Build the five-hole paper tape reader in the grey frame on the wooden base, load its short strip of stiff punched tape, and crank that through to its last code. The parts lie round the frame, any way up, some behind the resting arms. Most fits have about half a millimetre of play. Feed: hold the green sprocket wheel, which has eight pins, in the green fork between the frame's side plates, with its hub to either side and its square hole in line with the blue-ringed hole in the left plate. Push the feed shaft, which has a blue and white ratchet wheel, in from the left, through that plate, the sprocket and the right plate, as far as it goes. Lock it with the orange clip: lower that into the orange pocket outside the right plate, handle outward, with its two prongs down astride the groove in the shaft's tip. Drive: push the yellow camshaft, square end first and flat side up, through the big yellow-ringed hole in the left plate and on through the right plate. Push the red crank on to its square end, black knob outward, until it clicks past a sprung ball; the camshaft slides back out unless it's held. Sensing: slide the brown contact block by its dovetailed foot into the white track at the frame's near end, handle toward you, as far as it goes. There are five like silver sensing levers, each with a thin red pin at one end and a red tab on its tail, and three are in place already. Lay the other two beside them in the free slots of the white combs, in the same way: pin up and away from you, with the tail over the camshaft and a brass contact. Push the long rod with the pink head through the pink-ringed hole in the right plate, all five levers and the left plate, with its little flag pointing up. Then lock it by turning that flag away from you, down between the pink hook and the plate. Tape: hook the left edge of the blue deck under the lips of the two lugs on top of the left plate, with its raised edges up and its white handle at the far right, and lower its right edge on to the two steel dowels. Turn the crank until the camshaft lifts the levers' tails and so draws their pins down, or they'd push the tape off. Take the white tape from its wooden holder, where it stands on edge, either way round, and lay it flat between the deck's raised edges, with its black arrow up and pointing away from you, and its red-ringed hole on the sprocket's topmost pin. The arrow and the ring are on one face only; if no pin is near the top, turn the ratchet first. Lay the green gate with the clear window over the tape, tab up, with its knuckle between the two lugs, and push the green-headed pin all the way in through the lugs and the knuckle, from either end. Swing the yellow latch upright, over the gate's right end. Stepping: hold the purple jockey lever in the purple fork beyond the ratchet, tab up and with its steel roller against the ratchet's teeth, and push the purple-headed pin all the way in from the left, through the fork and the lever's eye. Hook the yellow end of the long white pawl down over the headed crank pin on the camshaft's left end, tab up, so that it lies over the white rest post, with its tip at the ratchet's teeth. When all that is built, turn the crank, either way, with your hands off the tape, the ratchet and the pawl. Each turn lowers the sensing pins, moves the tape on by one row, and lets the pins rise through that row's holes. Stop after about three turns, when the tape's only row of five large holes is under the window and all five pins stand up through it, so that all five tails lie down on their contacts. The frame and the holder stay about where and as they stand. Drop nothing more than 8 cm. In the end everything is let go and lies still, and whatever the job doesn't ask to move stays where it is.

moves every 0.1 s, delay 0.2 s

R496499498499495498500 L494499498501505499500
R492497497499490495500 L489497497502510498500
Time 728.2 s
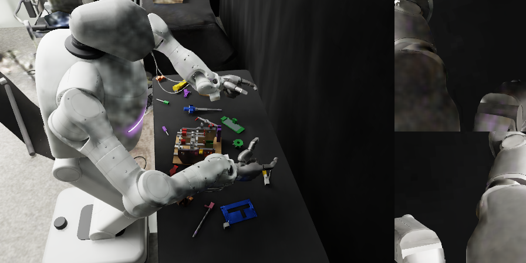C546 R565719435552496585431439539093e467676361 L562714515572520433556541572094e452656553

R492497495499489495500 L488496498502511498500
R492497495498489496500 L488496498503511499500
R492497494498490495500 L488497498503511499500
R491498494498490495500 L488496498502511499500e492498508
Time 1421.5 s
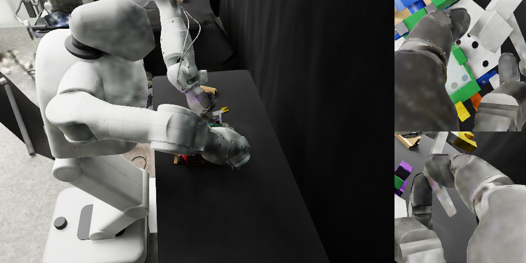C546 R527709458468493594505400495003e488631378 L518705473566568532531514406039e468598526

L501502501
L501503501
L502503500
L502503500
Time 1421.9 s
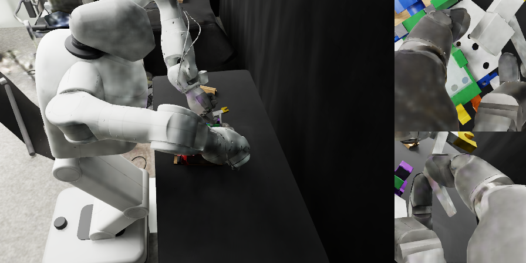C546 R527709458468493594505400495003e488631378 L518706473566568532531514406039e469598524

L502503501
L502502500e501499494
Le501498494
hold
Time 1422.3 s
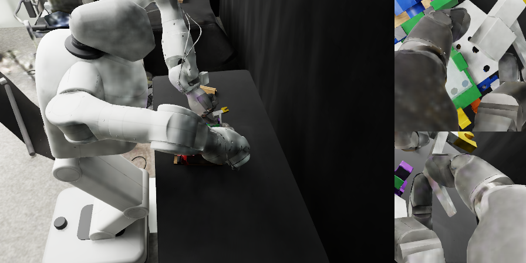C546 R527709458468493594505400495003e488631378 L519707473566568532531514406038e469599524

L500500500500500499463
L500500500500500499463
L500501501501500500484
L500500501501500500484
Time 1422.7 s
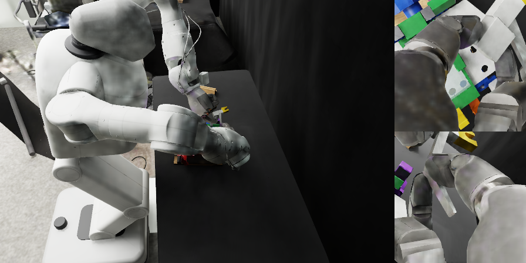C546 R527709458468493594505400494003e488631378 L519707473567567532531513406020e469598523

L499500501500500500484
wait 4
R500500500500500500522
R500500500500500500522
R500500500500500500513
hold
hold
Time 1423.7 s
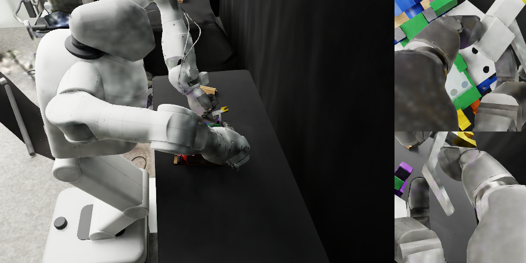C546 R527709459468493594505400494020e488631378 L519707473567567532532514406020e469598523

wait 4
R496500497
R493500494
R494500493
R495500495
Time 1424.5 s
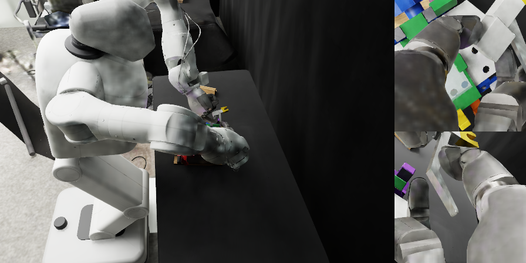C546 R525709457468493594505400494020e487630377 L519707473567567532531514406020e469598523

R495500496
R495500496
R496500496
R496500496e500495502
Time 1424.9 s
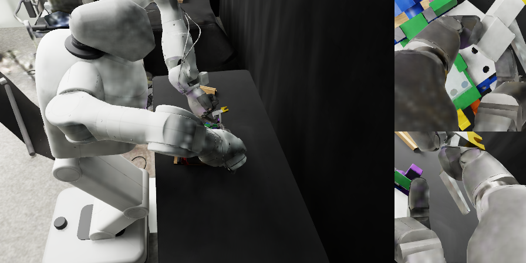C546 R523709456468493594505400494020e486629375 L519707473567567532531514406020e469598523

R496500496e500495503
R497499498
R498500498
R498500498
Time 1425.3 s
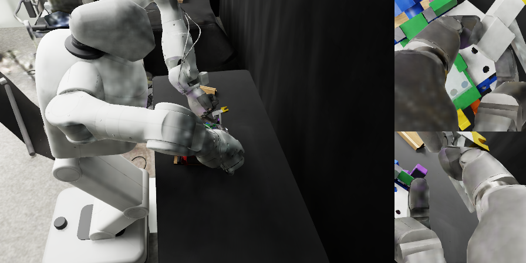C546 R522709454468493594505400495020e486628375 L519707473567567532531514406020e469598523

R497500498
R497500498
R497500497
R498500497
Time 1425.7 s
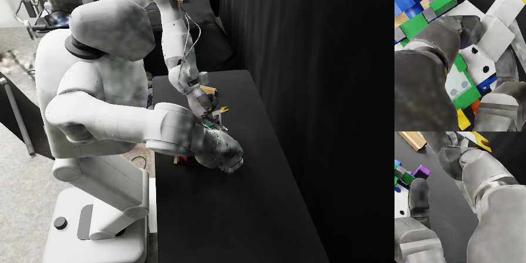C546 R520709453468493594505400494020e486627374 L519707473567567532531514406020e469598523

R498500498
R497499498
R497499497
R498500497
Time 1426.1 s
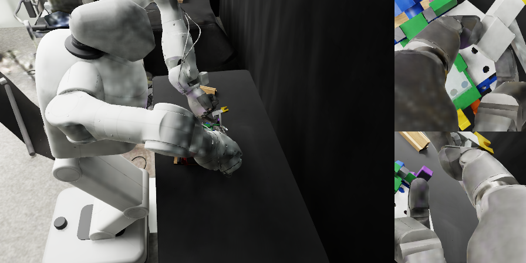C546 R519709452468493594505400494020e485627373 L519707473567567532531514406020e469598523

R498500498
hold
hold
hold
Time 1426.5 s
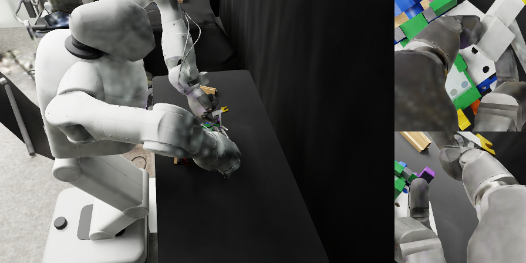C546 R518709451468493594505400494020e485626372 L519707473567567532531514406020e469598523

hold
R495503496499506503519 L498500501496499505490
R491504493497511505519 L496499503492498510490
R493503494497510504509 L496498504493497508490
R493502495497510505500 L496498503492497508490
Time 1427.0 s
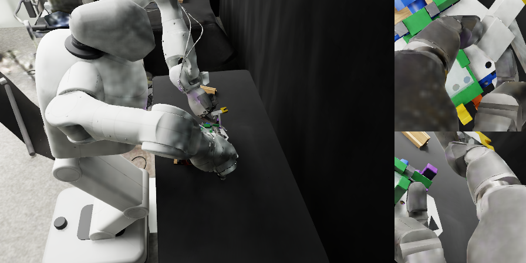C546 R516710450476494597509400496037e484625370 L518707474561574528531511406020e468598526

R490503493496511506500 L495498503490497510490
R491503494497509505500 L497498504492497508490
R491503494497509506500 L496499503492497508490
R490504493496510507500 L495499503490496509490
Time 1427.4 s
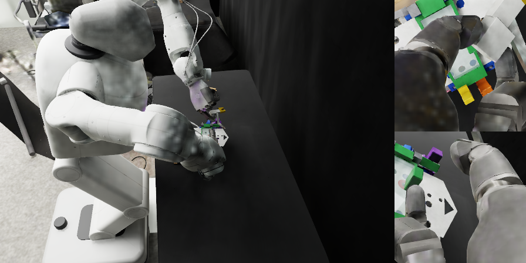C546 R512712447491498600516401499038e481621366 L516706475551584521534503406020e466599533

R492503494497509506500 L496499504492496508490
R492503494497509506500 L495499503492497508490
R490503493496509508500 L495499503490497509490
R491503494497508507500 L496499504491497508490
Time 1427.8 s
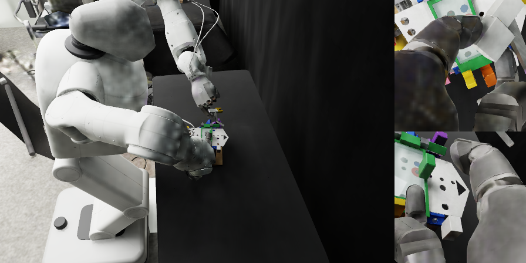C546 R508714444506503600527404502038e478619362 L514706476538592512538496408020e463600539

R491503494497508507500e493500490 L495500503491496508490
R490504493496509509500e493500489 L495500503490496509490e496505509
R491503494497507508500 L496500504491496508490e496504507
R490503494497506509500 L495500504492496507490
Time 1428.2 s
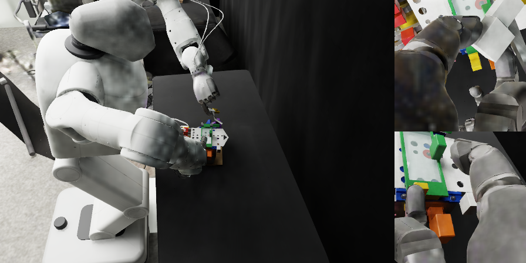C546 R504715441518510598539408503038e476618359 L512705477526597499544488411020e461603544

R489504494497507510500 L494500504491496508490
R491503494497507509500 L495500503491496507490
R491503494497506509500 L496501503491495507490
R490504494497506510500 L495501504490494508490
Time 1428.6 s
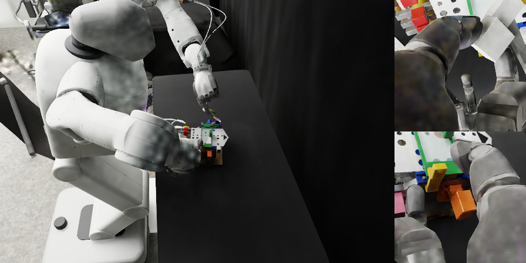C546 R500717439526518595551414502038e474617357 L510705479516598488550482415020e459606548

R490504494497506510500 L495500504491495507490
R490503494498505510500 L495501504491495507490
R489504493498505511500 L495501504490494507490
R490504494498505511500 L495501504491495506490
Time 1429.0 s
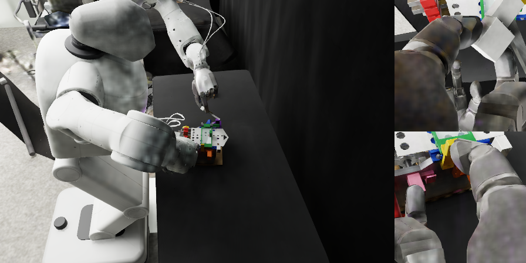C546 R495718436531526591564423501038e472616356 L507706481506597476559477422019e457610553

R490503494498504511500 L495501504491494506490
R490504493498504512500 L494502504490493507490
R491504494498503511500 L494502505491494506490
R490503494498503511500e497503494 L495502505491493505490
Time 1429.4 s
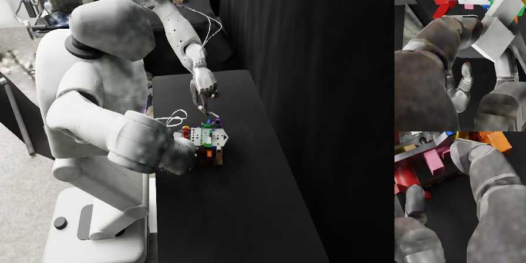C546 R491720433531535588577436498038e471616354 L505706482499593462568473432019e454615557

R489503494498503512500e496504493 L495502505491492506490
R490503494499503511500 L494502505491493506490
R495502497500501506500 L492503505490491506490
L491505507488489506490
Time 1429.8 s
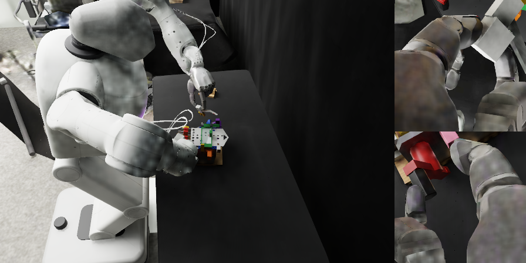C546 R486722430528543586586450496038e470616353 L502707484496586450576470443019e450619561

L490506508488488506490
L490507508490487506490
L494504505494491504490
L494505505495492503490
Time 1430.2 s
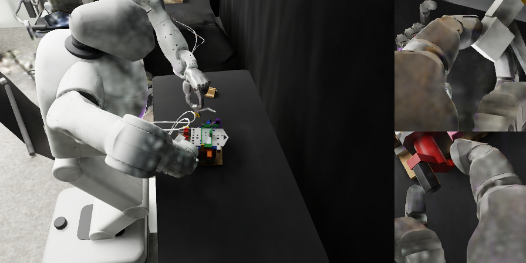C546 R486722430528543586587451496038e470617353 L498710487499577436587469462019e445624565

Re497504495 L493506507493489503490
Re497504494 L492507507494489503490
L492507506496490502490
L492508506496490501490e484513508
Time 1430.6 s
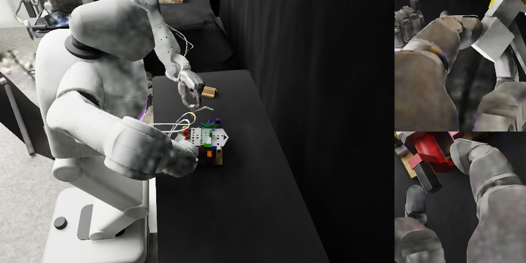C546 R486722430528543586587451497038e470617352 L495712490506571430593471477019e441628568

L493508507496491501490e483514508
L492508507497492502490
L495508503499494501490
L497509501500496500490
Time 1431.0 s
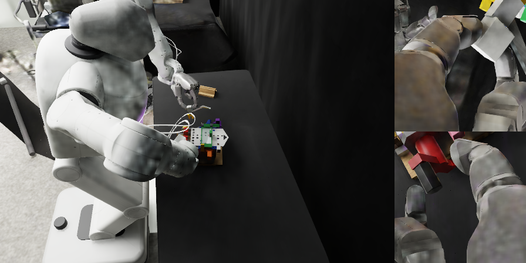C546 R486722430528543586587451497038e470618352 L492715492514568428595471491019e436633570

L497508500499498500490e495510501
L497507500499498501490e492511502
Re497504495 L496508501
Re497504494 L498507501500498500490
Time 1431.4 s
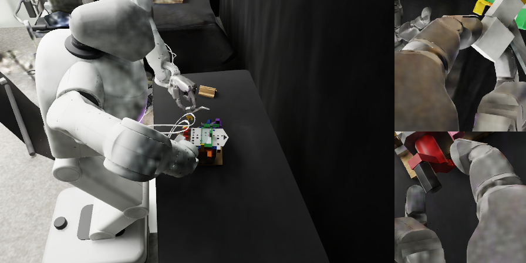C546 R486722430528543586587451496038e469618351 L491718493517567428596472496019e435635570

L499506500
L498505500500498500490e493508502
L498504500e490509503
L497505501
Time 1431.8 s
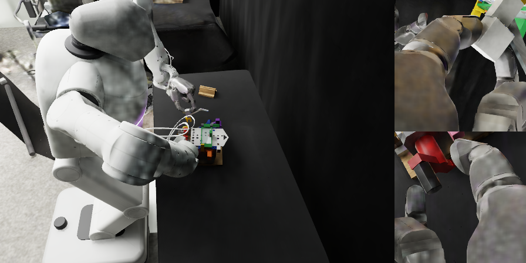C546 R486722430528543586587451496038e469619350 L491721493519567428596471499019e434638570

L499504500
L500503499
L500503499
L500503499e493508501
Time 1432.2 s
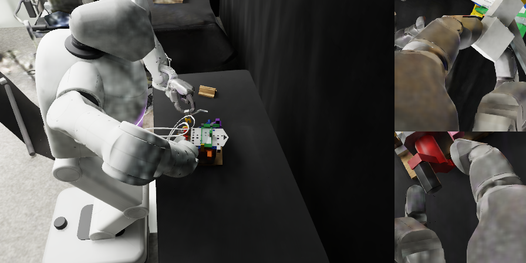C546 R486722430528543586587451496038e469619350 L490722493519567429596472499019e432640571

L500503499e491509501
Re497504495 L498506500
Re497504495 L500504499
L500503499500499500490
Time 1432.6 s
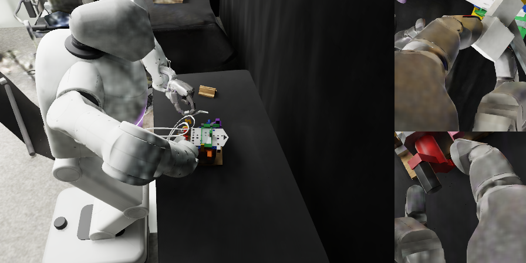C546 R486722430528543586587451497038e469619350 L490724492519567428596472499019e431642571

L500503499
L499503498e494507500
L500503499e492508501
L498503501
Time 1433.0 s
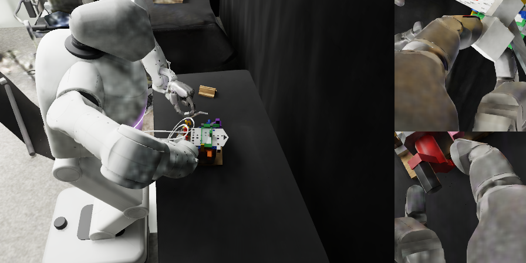C546 R486722430528543586587451497038e468620349 L490725492520567429596472500019e431643571

hold
hold
hold
L500501499
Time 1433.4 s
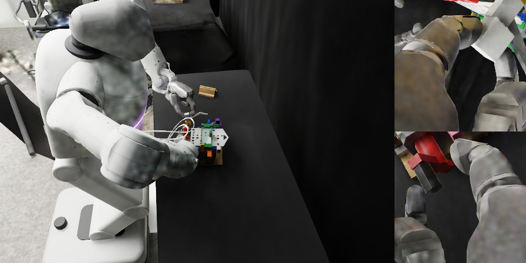C546 R486722430528543586587451497038e468620349 L490725492520567429596472500019e429645571

L500503498
L500503497500499500490
L500502498
L499502498e494506500
L499502498e493507500
L498503499
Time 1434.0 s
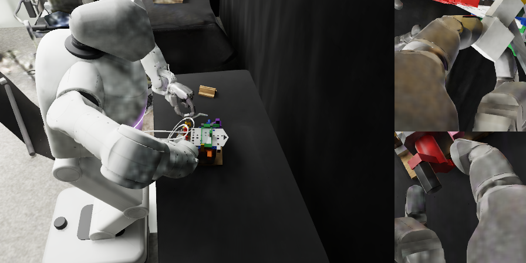C546 R486722430528543586587451497038e468620349 L490726491520567429596472501019e429646570

L500502499
L500502499
L500501499
L500501499
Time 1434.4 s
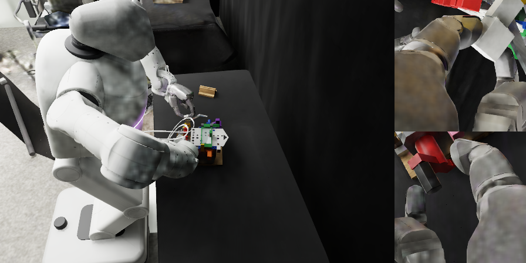C546 R486722430528543586587451497038e468620349 L489727490520567429596472501019e428648570

L500502499e493506500
L500503500e492507500
L498504501
L500502500
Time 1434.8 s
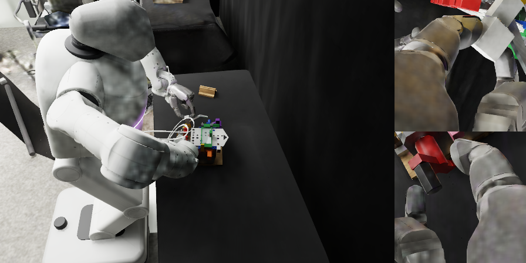C546 R486722430528543586587451497038e468620349 L489728490520567429596472501019e427649570

L500502500
L500502500
L500500500
hold
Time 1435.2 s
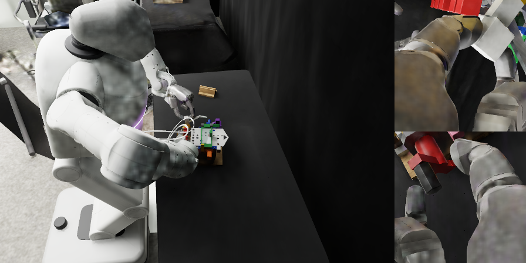C546 R486722430528543586587451497038e468620349 L489729490520567429596471501019e426650570

hold
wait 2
L500499500
hold
hold
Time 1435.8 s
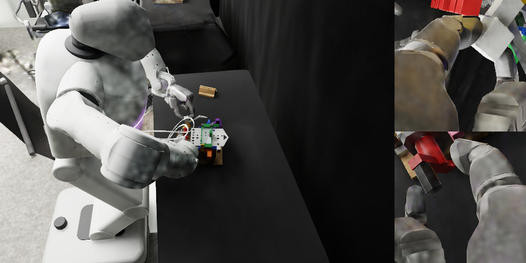C546 R486722430528543586587451497038e468620349 L489729490520567429596472501019e426650570

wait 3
L500500499
hold
L500500498
hold
Le494504500
L500500499e493505500
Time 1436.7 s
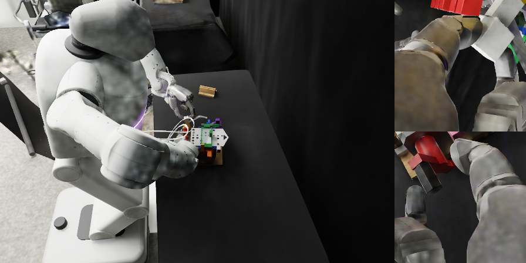C546 R486722430528543586587451497038e468620349 L489729489520567429596472501019e426650570

L500500500
L500500500
hold
hold
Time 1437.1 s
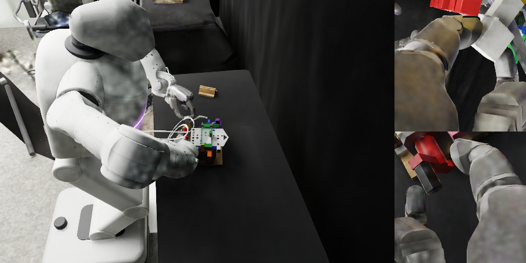C546 R486722430528543586587451497038e468620349 L489728489520567429596472501019e425651570

L499501500
L499501500500499499490
L499502500
L500502500
L500502499
hold
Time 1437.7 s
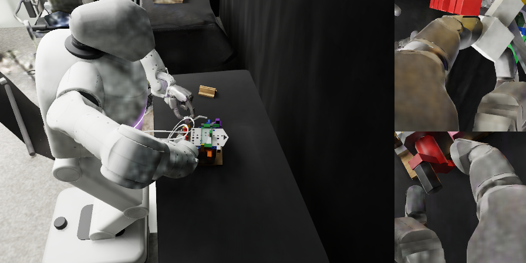C546 R486722430528543586587451497038e468620349 L489729489522567429596471502019e424652570

L500502500e494505500
L499502500e493506500
L497503500
L499503500
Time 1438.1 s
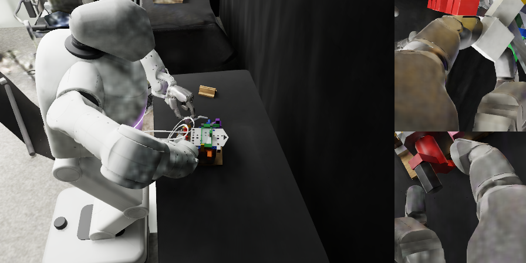C546 R486722430528543586587451497038e468620349 L489730489522567429596471502019e424653570

L500503499
L500502499
L500500500
hold
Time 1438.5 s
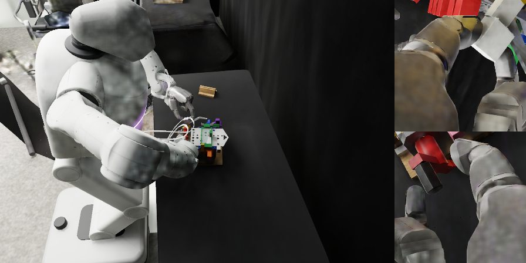C546 R486722430528543586587451497038e468620349 L489731489522567429596471502019e423654570

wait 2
L500501500
hold
L500501500
L500502500
hold
L500501500
L500502500e494505499
Le493505499
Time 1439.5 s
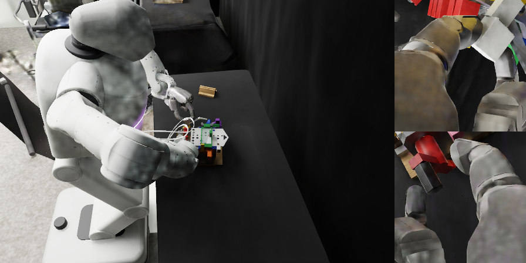C546 R486722430528543586587451497038e468620349 L489731489521567429596471501019e423654569

L500500500
L500500500
hold
hold
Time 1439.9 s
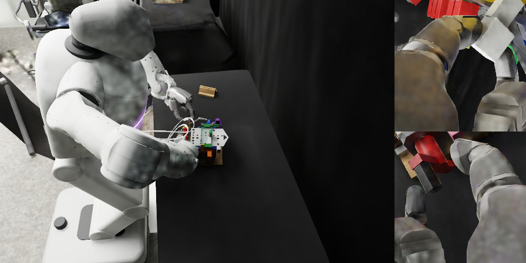C546 R486722430528543586587451497038e468620349 L489732489521567429596471502019e422656569

hold
L500501500
L500502500
L500502500
L499502500
L499502500500501501490
L499502500
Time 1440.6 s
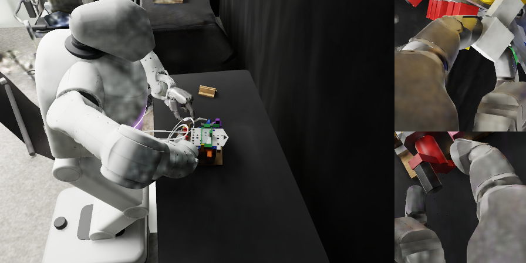C546 R486722430528543586587451497038e468620349 L489732489522567429596471502019e422656569

L500502500e495504499
Le494505499
L499502500
L499502500
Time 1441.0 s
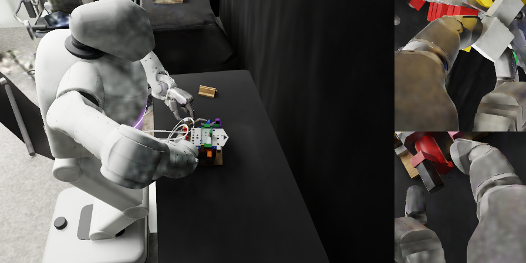C546 R486722430528543586587451497038e468620349 L489733489521567429596472501019e421657569

L499502500
L500502500
L500502500
L500502500
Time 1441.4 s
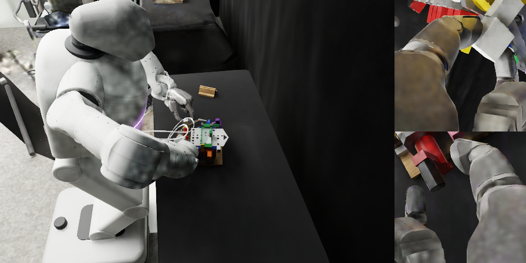C546 R486722430528543586587451497038e468620349 L489734489520567429596472501019e420658569

L500502500
L499502500
hold
L499502500
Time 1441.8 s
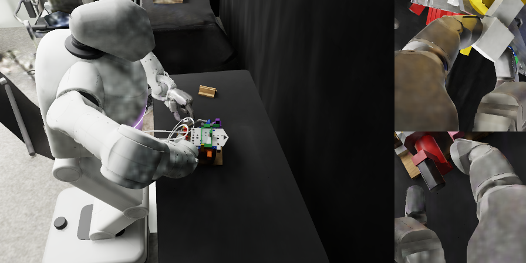C546 R486722430528543586587451497038e468620349 L489734489521567429596472501019e420658569

L499503501e494503499
L500500500
L500500500500500500490
hold
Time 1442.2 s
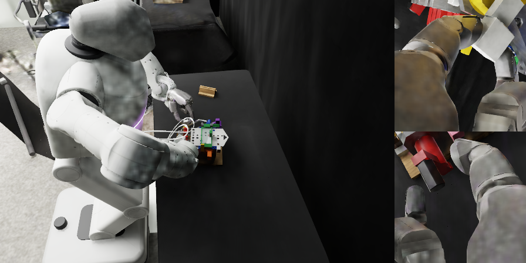C546 R486722430528543586587451497038e468620349 L489734489521567429596471501019e420659568

hold
hold
L501500500500500503490
L502499500500500505490
L501500500500500503517
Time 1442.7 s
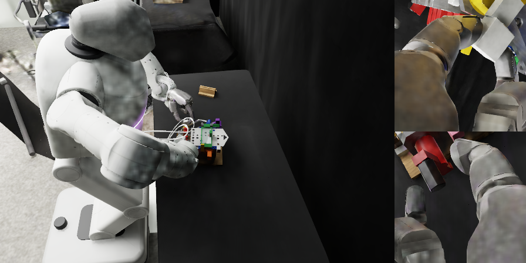C546 R486722430528543586587451497038e468620349 L489734489520567429596472500019e419659568

L500500501500500501517
L500500500500500501513
hold
hold
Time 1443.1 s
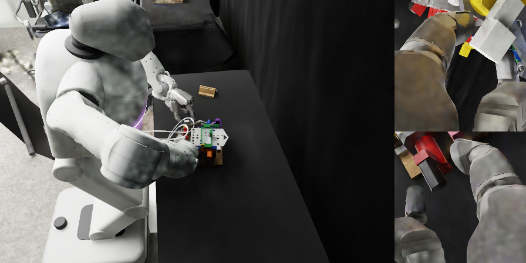C546 R486722430528543586587451497038e468620349 L489734490517568429597475500031e420658569

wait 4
L500498502
L500497503
L497494509
L495490513
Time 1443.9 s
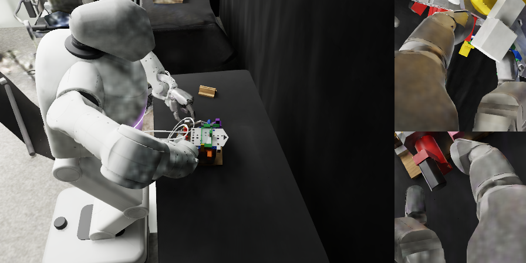C546 R486722430528543586587451497038e468620349 L489734490517568429597476500032e419657569

L494492514501499500500
L493495512
L493495511502499501500
L493495511
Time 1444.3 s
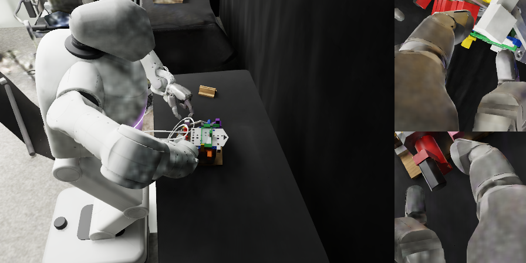C546 R486722430528543586587451497038e468620349 L486730495518569429597476501032e416653571

L492497511502499501536
L491498511502498501536
L491499511502499501517
L492499510502500501500
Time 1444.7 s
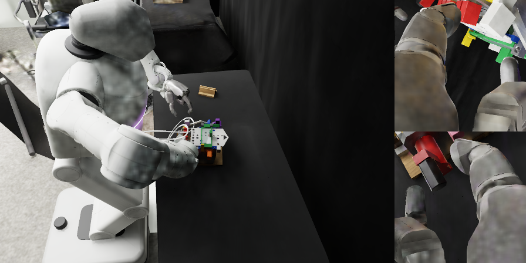C546 R486722430528543586587451497038e468620349 L484729499518570431597478502058e414649573

L492499509502499501500
L495500505
L496501505
L494501506501500501500
